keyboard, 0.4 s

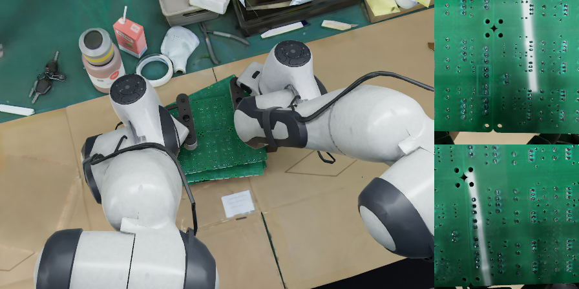R 109 1228 507, -9 100 -3, -16 1 99, 88. L -122 1223 456, 11 99 2, 20 -1 -98, 88. Camera 1266, 0 93 36, 100 0 0

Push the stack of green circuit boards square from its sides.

R> d32 r4 w15 k1 L> a28 r8 s8 q3
